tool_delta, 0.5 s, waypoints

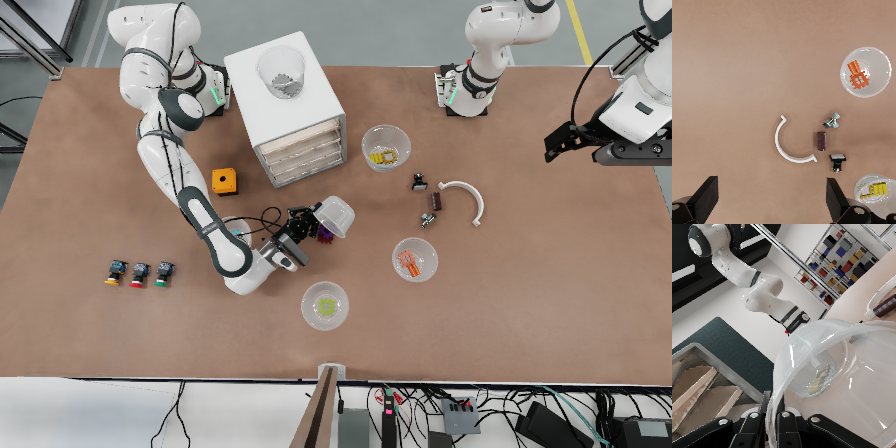R -72 908 354, 70 -5 72, 51 74 -44, 8. L 458 565 319, 3 100 0, -100 3 2, 89. Camera 1050, -2 95 31, 100 2 0

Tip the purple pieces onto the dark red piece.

R512471503488489502499
